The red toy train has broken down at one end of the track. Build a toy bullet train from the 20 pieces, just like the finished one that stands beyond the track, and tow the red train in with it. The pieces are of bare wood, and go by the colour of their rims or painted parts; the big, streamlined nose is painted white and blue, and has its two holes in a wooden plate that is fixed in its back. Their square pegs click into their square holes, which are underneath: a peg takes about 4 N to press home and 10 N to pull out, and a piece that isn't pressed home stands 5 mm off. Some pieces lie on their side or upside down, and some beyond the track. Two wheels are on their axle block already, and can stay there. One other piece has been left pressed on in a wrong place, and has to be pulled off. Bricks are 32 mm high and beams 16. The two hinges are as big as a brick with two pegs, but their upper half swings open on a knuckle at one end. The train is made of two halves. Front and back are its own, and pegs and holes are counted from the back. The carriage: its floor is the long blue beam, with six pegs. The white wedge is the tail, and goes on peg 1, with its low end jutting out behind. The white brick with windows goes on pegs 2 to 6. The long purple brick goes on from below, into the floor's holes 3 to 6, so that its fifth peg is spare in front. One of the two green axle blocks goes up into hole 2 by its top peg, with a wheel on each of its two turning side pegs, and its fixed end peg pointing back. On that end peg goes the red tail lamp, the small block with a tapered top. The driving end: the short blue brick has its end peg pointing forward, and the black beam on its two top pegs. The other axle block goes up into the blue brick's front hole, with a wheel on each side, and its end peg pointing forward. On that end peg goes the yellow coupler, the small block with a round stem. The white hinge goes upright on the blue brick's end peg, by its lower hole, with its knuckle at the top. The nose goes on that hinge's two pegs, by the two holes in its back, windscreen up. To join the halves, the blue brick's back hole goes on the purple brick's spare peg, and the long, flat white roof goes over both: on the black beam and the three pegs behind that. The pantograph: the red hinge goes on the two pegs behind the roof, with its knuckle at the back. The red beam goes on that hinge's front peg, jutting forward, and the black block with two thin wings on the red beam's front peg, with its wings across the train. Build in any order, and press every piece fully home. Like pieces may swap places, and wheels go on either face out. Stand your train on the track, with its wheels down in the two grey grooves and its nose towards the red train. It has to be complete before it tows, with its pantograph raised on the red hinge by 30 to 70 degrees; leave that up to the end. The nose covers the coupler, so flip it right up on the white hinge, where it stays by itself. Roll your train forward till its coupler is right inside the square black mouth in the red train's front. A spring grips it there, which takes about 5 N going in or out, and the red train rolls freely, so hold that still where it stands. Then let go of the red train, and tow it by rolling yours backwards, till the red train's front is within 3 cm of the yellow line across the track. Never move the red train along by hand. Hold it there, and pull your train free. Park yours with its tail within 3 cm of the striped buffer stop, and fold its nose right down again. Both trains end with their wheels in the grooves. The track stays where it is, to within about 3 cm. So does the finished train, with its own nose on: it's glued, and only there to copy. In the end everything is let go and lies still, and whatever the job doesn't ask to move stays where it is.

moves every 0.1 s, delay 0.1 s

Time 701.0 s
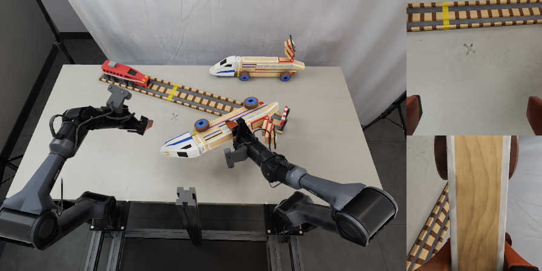C559 R516678364454535582479406528031 L440666367533578553588494453099

L476509499499487502500
L476511497498487502500
L476512496498487503500
L477513495498487503500
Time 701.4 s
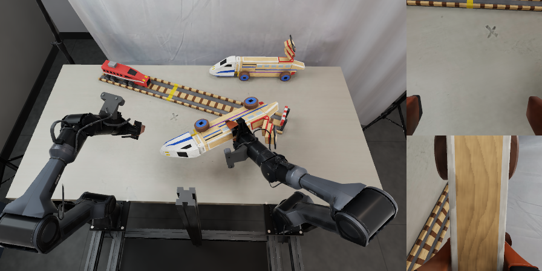C559 R516678364454535582479406528031 L431674365522583551594496467099

L485505499500491501500
L489503500501493500500
L491501500502494500500
L492502499502494500500
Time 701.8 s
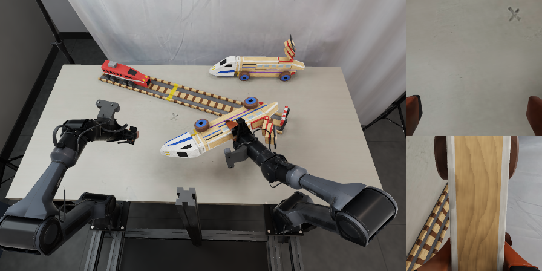C559 R516678364454535582479406528031 L425680362513587548597499476099

L492500500502494500500
L494498502502495500500
L496497503502496500500
L497496504503497499500
